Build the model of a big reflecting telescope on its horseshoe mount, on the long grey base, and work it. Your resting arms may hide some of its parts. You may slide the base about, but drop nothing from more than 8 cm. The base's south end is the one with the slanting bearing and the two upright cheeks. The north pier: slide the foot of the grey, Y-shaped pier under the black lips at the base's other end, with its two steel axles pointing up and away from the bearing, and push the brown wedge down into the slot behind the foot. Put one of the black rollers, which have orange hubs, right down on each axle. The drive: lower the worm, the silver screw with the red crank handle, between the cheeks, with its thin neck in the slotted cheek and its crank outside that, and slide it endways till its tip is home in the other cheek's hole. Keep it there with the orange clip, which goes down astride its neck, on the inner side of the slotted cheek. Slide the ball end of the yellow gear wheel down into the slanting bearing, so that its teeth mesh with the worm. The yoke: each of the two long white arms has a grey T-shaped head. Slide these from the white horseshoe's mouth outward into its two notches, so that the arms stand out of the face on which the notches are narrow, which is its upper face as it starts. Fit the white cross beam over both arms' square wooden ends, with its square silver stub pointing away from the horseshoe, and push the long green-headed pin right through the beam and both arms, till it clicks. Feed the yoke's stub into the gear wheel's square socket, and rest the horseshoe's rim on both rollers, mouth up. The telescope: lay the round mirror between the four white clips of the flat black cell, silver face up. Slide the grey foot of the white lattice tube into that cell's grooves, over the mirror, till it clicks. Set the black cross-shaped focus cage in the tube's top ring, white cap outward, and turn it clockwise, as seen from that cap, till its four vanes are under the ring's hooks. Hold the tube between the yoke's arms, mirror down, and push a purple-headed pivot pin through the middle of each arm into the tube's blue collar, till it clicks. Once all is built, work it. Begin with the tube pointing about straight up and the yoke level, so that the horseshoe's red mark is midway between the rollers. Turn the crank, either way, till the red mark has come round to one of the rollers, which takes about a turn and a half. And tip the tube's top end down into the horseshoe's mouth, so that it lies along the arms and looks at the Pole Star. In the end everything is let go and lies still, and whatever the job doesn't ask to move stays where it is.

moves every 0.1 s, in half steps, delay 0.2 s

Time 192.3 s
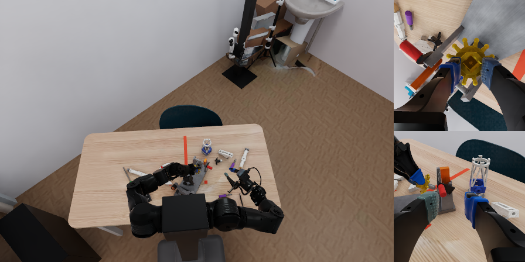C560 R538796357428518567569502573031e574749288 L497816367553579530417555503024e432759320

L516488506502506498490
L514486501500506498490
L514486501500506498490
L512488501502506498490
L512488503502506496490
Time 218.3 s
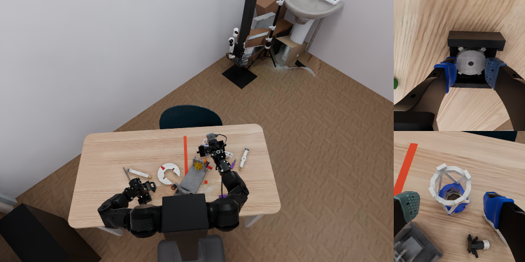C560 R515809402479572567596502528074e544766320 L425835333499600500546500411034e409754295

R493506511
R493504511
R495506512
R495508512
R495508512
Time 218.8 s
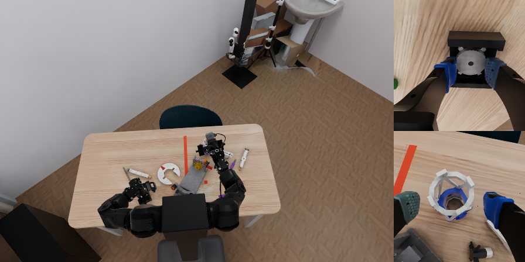C560 R514812405479572567596502528074e541766322 L425835333499600500546500411034e409754295

R495502508
R498498504
R498498502500500500460
R498498502500500500460
R498498502500500500460
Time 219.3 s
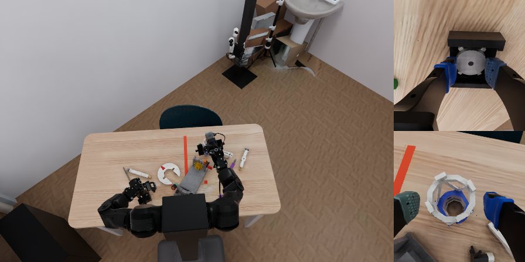C560 R514813406479572567596503528061e540766324 L425835333499600500546500411034e409754295

R500498502500498500460
R500498502502498500460
R500498502502500500460
hold
hold
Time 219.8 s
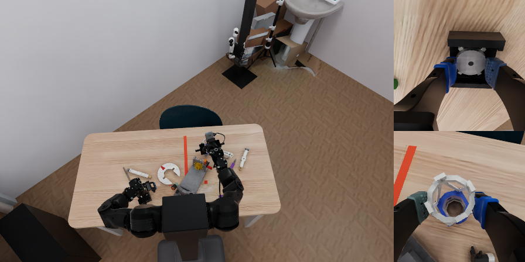C560 R513813406478572566596503528048e540766324 L425835333499600500546500411034e409754295

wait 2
R500478502 L500498500500500500534
R500460500 L500498500500500500534
R507438493 L498500500500500500529
R522432482500500498490 L498500500500500500509
R533434471
R536440463500498496490
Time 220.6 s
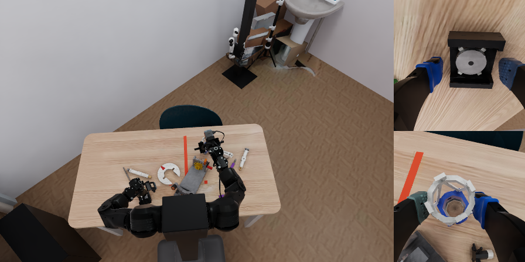C560 R513803404478572566596503529048e544765322 L425835333499600500546500411066e409754295

R540444458
R529464473 Le497492508
R529468469500498498490 L498486500e491484505
R531464457498496498490 L498470502
R540454448500496498490 L496462504
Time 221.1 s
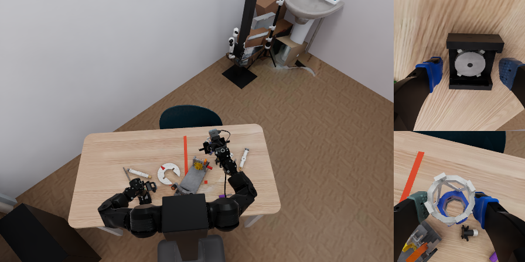C560 R519791396478572565595502531048e555763316 L426835333500600499545499411066e408753295

R532470467 L496476502
R530480461500496498490 L498482504500488498500
R530478445500492500490 L502482502500480496500
R537472433500492498490 L506478505501478494500
R529486457 L502488500500488496500
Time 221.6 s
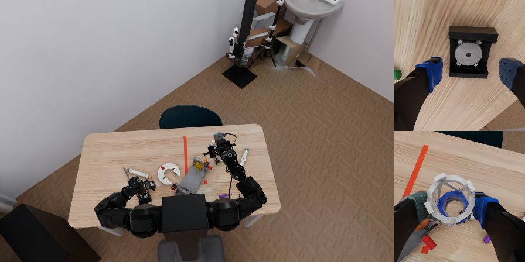C560 R524783385473572564593503535048e564759308 L426829334501600500551499414066e406750295

R523496452500494496490 L502484502501486494500
R518496438502490500490 L506478503499478492500
R524496422502486500490 L506474505499474490500
R520506446498490496490 L500484502498486496500
R510522443495490491490 L500480504499486494500
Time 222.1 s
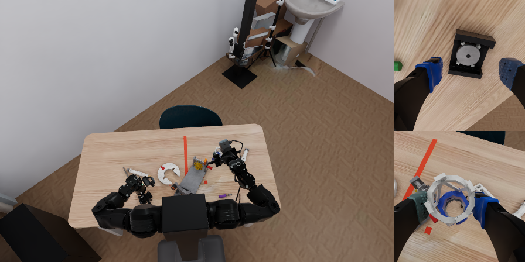C560 R529778373466567566591505542048e573750297 L428824336508600501565496424066e405748293

R495524433498488498490 L503472508499480490500
R490530419496482498490 L501464514499476488500
R482552418492484495490e506472464 L498460518499476488500
R468564416492484495490 L498454524499478486500
R462574420488486497490 L497452528499478486500
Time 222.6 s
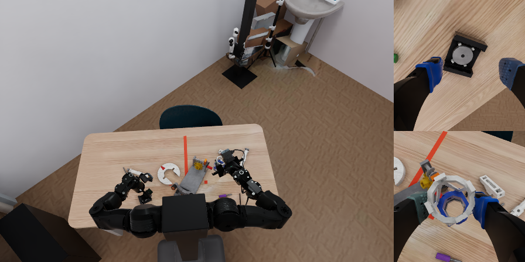C560 R529781362463567565587501549048e578738289 L429818337517599501576488436066e404745292

R477546451490494501490 L494468519501486492500
R479536470496496502490 L494464523503488490500
R475544473 L493454529502486484500
R468560463496496502490 L490444541504482482500
R480532484 L489462529503488490500
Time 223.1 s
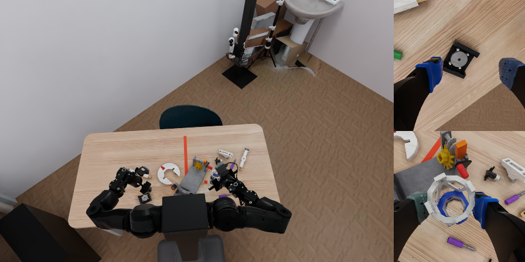C560 R522795348460571557582501557048e578740286 L430808343529596504582478447066e403743292

R481530486 L491468527507490489500
R484534484502498500490 L493468527511488487500
R480542478 L491466529513486487500
R485528486 L492476521509490491500e501508490
R490522495 L492486515514492497500e502510482
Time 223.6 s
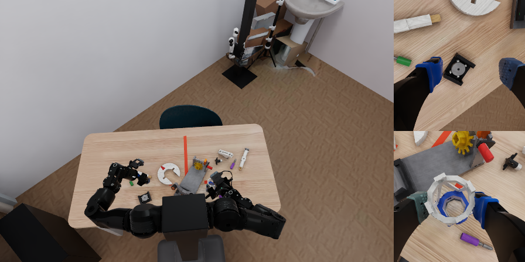C560 R518805343459572556582502558048e574748283 L429800351539591514584472454066e402741292

R496522500 L499496508518494498500
R496522500 L502504496514496499500
R496518500 L494502497512496501500
R496508500 L496502496506498501500
R498508502 L496502496512502503500
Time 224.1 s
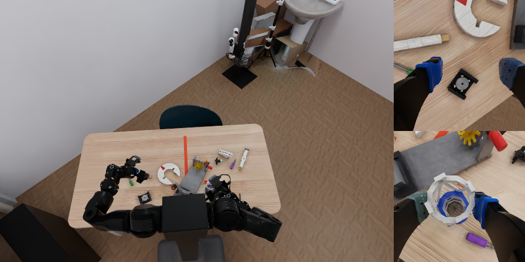C560 R517810341459572556582502557048e572752281 L428797355540586531586476455066e402741289

R500510502 L496500498523504506500
R500512502 L494500495521504506500
R500506502 L493504487521506508500e497488474
L495500489527510509500e497484472
L498504484521510508500
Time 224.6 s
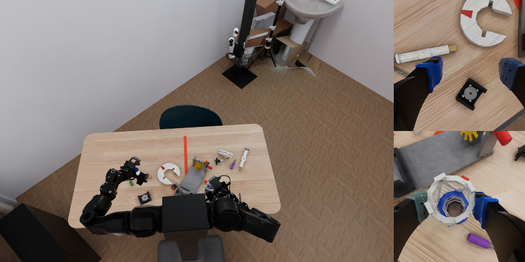C560 R517812341459572556582502557048e571754280 L428796356538581546585489449066e401738285

L496510481511508507500
L497506490506504505500
L497504494
L498502496
hold
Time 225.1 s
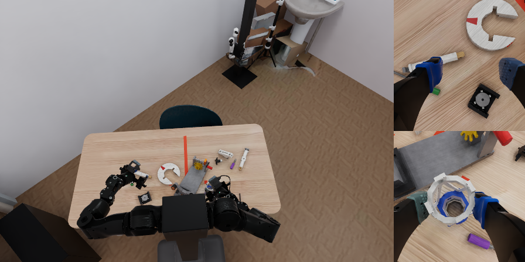C560 R517812341458572556582502557048e571754280 L427796355537576553583499444066e400736281

hold
R500500500500500500518
R500502500500500500518
R500502500500500500516
hold
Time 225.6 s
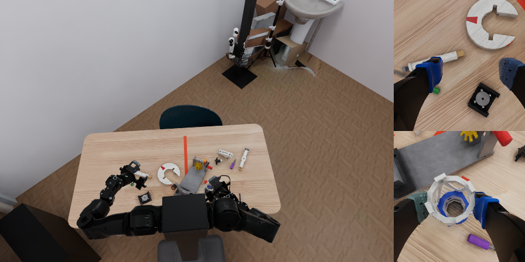C560 R516812342458571557582502557063e571754280 L427796354537576553583499444066e400736281

hold
hold
R509486487
R517472476
R528460499492502499500
R538460526484504500500
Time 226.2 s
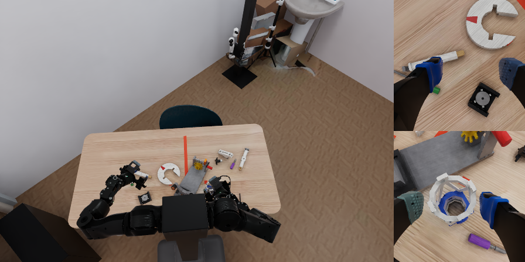C560 R517810340458570557582503557065e572752281 L427796354537576553583499444066e400736281

R538466556486506499469
R535476570488508499469
R534480578490510501480
R524482561496508502500
R518488562496508504500
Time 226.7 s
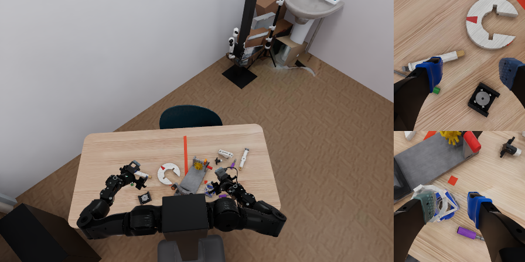C560 R525804350460578548585513551034e574748286 L427796354537576553583499444066e400736281

R517500566489510507500
R522502583487514509500
R510494561495508508500
R506504559495508508500
R508526557485510509500
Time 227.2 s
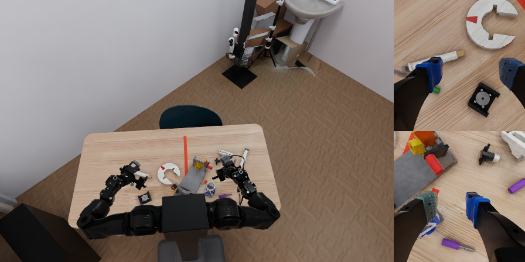C560 R531805364461581544589519542033e570756294 L427796354537576553583499444066e400736281

R515536568481514510500
R505516551491510509500
R500520538493508505500
R501534528492506503500
R504542524490506503500
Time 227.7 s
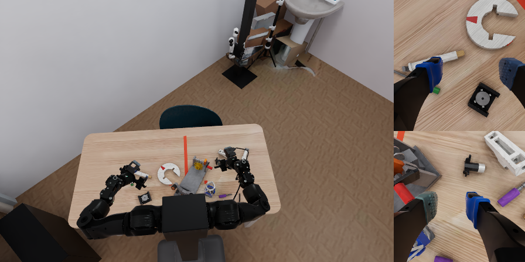C560 R533811375460583538590528534033e563762304 L427796354537576553583499444066e400736281

R500532524492506503500
R498524520494504503500
R498518516
R499516510496502502500
R499514508
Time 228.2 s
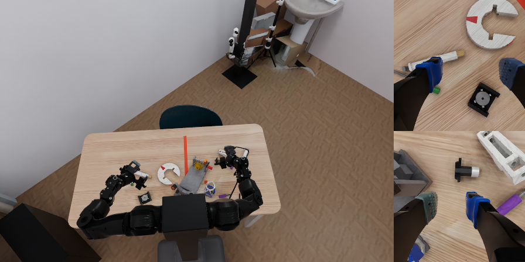C560 R534820379460585534591532528033e558764310 L427796354537576553583499444066e400736281

R499514508498502502500
R499514508
R499514506496502500500
R499510506
R500504504
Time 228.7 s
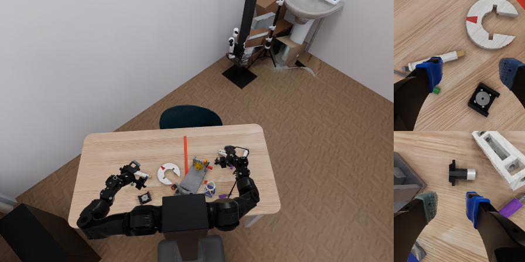C560 R535823380460586532591533526033e555765313 L427796354537576553583499444066e400736281

hold
hold
hold
R490512503500502502500
R481522506498502504500
R481520504
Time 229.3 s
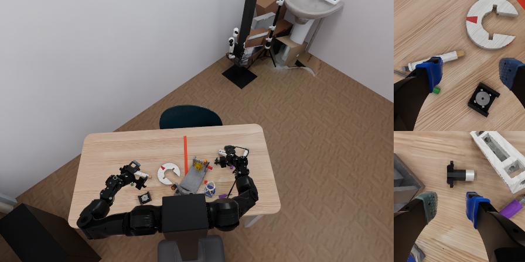C560 R535824381460586532591533525033e553765314 L427796354537576553583499444066e400736281

R483516508
R487514511
R487514507
R489508505
R491508505
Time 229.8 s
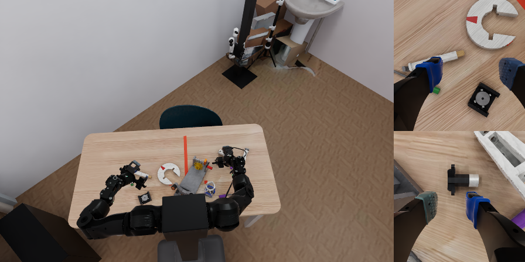C560 R531829382459586531591535524033e549766318 L427796354537576553583499444066e400736281

R493512505
R491514505
R491512505
R493504505
R498500504
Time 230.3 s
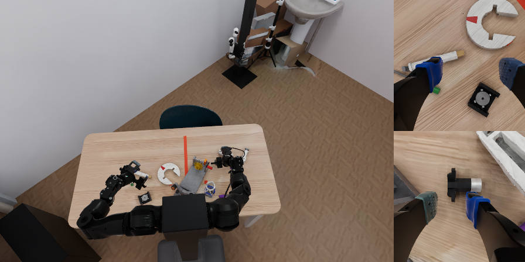C560 R530832383459586531591535524033e547766320 L427796354537576553583499444066e400736281

R500498502500500502467
R500500500500500502467
R500500500500502502481
R500500502500502500493
R500500500500500500493
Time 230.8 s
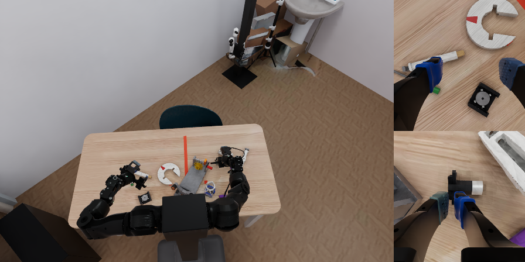C560 R530832383458585531590535524008e546765320 L427796354537576553583499444066e400736281

R498500500500500500493
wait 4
R500480498 L517500506508504497500
R500458496504498500493 L535500514519506494500
R502440484516490500493 L551500513525508489471
R511438467523484494493 L557500508530508485471
R512462465515486493493 L542502500519506488483
R510466465517486494493 L539500490517506488500
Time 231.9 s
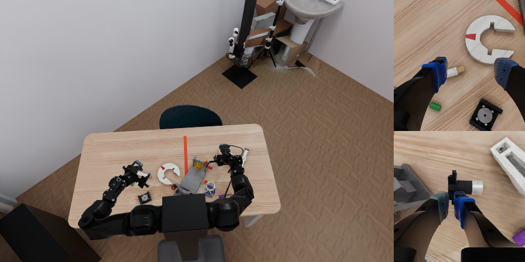C560 R527821382456582537588533533008e552766314 L434794358543563565581506441040e401738281

R504456464525482494493 L543490490527506487500
R500448464531476493493 L552488481531508487500
R502456462529476491493 L551488473531508487500
R500462464529476491493 L550484467531508487500
R497466466529476493493 L548484465531508487500
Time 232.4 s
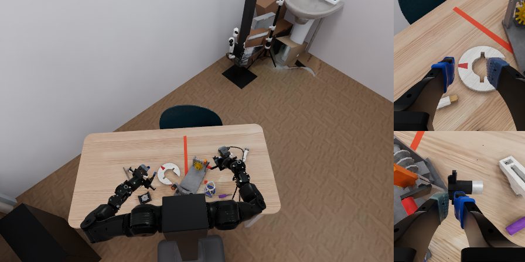C560 R526810376452575547583520552008e562763303 L444790357551540576578515440038e402741278

R495470469529474493493 L550482463529512487500
R493472471529474491493 L548480463530512485500
R491474473529476491493 L546478462532512485500
R489476473529476493493 L546478462532512485500
R489480475527476493493 L544478464530512485500
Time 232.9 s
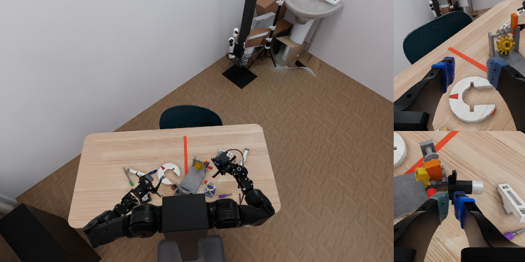C560 R524801371446563556570498571008e569758296 L455783349561510579575526439038e404745275

R489480475527476493493 L544478464530512485500
R488480479529476493493 L544476462532512485500
R488482479529476493493 L546476462530512483500
R488484481529476493493 L546476462528512483500
R486484480529476493493 L546476462528512485500
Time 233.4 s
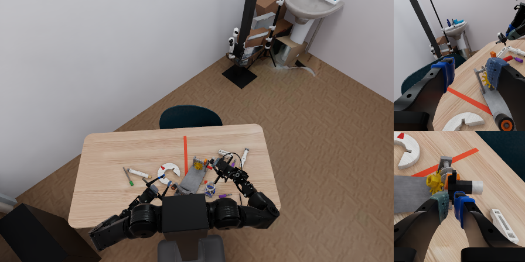C560 R520795366436551558553474581008e571754293 L465776340569480569571535439038e408751273

R484484482529476493493 L541480468521510488500e525532489
R484484482527476493493 L535486473517508490500e523526488
R484486484527476493493 L518492486509502493500
R484484484529476493493 L506500497
R483484486529476493493
